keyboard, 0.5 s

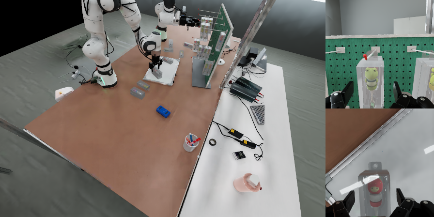R -28 812 1098, -1 100 0, 79 1 62, 76. L 340 430 1277, 99 -1 -15, -15 3 -99, 72. Camera 876, 4 80 60, 100 -6 0

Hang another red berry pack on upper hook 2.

R> x60 L> r1
